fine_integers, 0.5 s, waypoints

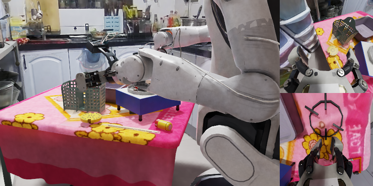R 604 -375 74, 45 0 -89, 0 -100 0, 27. L 454 247 193, 95 -13 -29, -13 -99 0, 126. Camera -159 890 395, 52 -81 -28, -84 -54 0
60371,-37463,7421,30535,-22,7200,2699,45423,24728,19270,24521,-1652,18288,12620

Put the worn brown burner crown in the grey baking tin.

54785,-27292,16733,30253,2167,8412,8222,45423,24728,19270,24521,-1652,18288,12620
